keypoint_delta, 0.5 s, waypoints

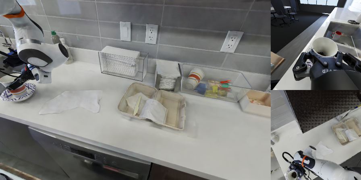R -614 411 548, -86 49 -10, -11 0 99, 80. Camera 667, 2 62 78, 100 -3 0

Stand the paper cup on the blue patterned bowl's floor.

R498505499501501505502500496
